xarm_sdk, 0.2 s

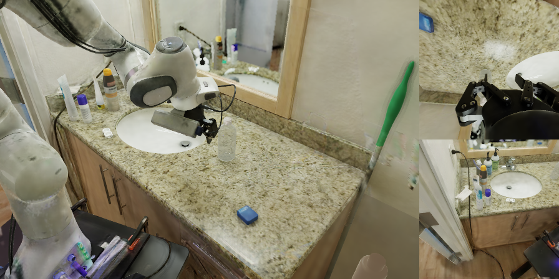R 409 -219 125, 34 -3 -94, 16 99 2, 79. Camera -312 -538 650, 77 30 -56, 36 -93 0
arm.set_servo_cartesian([409.4, -219.3, 125.3, 178.6, 19.9, 170.3])
arm.set_gripper_position(766)

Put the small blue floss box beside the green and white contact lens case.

arm.set_servo_cartesian([386.7, -253.8, 119.8, 178.4, 15.1, 164.9])
arm.set_gripper_position(768)
